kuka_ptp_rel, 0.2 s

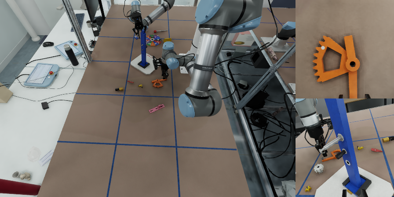R joints 49 -51 61 14 148 25, 491 -118 203, -20 83 -52, 97 10 -22, 26. L joints -19 -105 -114 -97 -102 -90, 280 220 54, 2 -2 -100, 24 -97 3, 36. Camera 383 1114 1006, 2 -57 -82, -100 -4 0

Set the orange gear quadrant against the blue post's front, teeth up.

R: GRIP(26.3)
L: PTP_REL {A1 0.26, A2 -0.03, A3 1.57, A4 -1.74, A5 0.29, A6 -0.19}
L: GRIP(36.2)
